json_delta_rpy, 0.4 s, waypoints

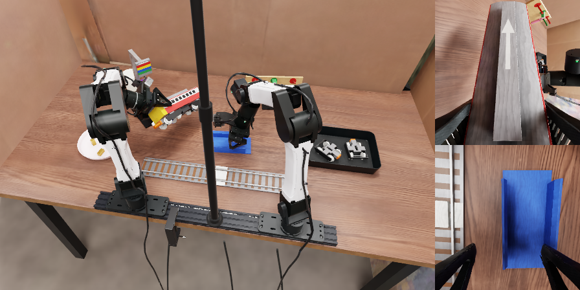R 294 -24 75, 0 28 -96, 100 9 2, 73. L 295 229 185, 37 -75 -55, -5 -61 79, 69. Camera -472 -96 919, 65 11 -75, 17 -99 0

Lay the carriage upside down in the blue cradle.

{"right": {"position": {"x": 31.4, "y": 20.5, "z": 56.1}, "rotation": {"roll": 21.0, "pitch": -15.1, "yaw": 7.7}, "grip": 1.00}, "left": {"position": {"x": 14.8, "y": -39.0, "z": 6.5}, "rotation": {"roll": -16.8, "pitch": 22.7, "yaw": 8.7}, "grip": 0.31}}
